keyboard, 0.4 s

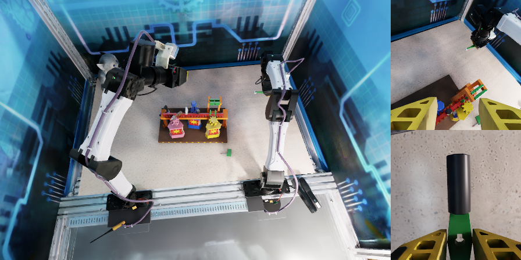R 377 916 711, 32 95 6, -3 7 -100, 19. L -63 563 520, 64 54 55, 76 -33 -56, 33. Camera 982, -2 89 47, 100 2 0

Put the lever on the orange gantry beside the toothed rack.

R> a37 r22 w11 i5 q9 x19 L> f1 s1
